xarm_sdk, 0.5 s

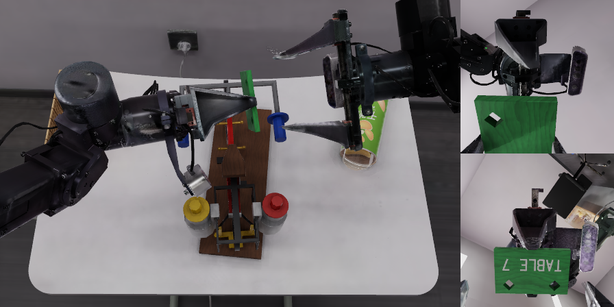R 332 -72 339, -8 98 -16, -82 -16 -56, 85. L 315 -15 343, 21 -98 -3, 53 14 -83, 48. Camera 2 0 866, 42 0 -91, 0 -100 0
right.set_servo_cartesian([332.4, -72.1, 338.7, -106.1, 54.7, -8.6])
right.set_gripper_position(825)
left.set_servo_cartesian([315.3, -15.0, 342.8, -92.0, 33.5, -168.8])
left.set_gripper_position(460)

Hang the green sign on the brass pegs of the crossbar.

right.set_servo_cartesian([328.9, -71.3, 340.5, -104.7, 55.2, -6.7])
right.set_gripper_position(831)
left.set_servo_cartesian([316.0, -15.2, 345.7, -91.6, 33.6, -168.4])
left.set_gripper_position(26)
